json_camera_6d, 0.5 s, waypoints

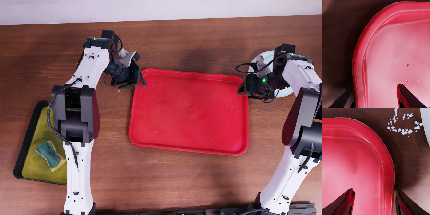R 298 -51 960, -39 24 89, 91 24 34, 40. L -79 -82 973, 57 36 74, 81 -13 -57, 40. Camera 902, 0 -37 -93
{"right": {"position": [0.298, -0.051, 0.960], "rotation": [0.130, -0.942, 0.309, 0.910, 0.237, 0.339], "gripper": 0.040}, "left": {"position": [-0.079, -0.082, 0.973], "rotation": [0.112, -0.924, 0.367, 0.813, -0.127, -0.568], "gripper": 0.040}}

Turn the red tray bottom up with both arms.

{"right": {"position": [0.296, -0.046, 0.958], "rotation": [0.140, -0.940, 0.310, 0.906, 0.248, 0.343], "gripper": 0.040}, "left": {"position": [-0.079, -0.078, 0.972], "rotation": [0.091, -0.924, 0.372, 0.820, -0.143, -0.555], "gripper": 0.040}}
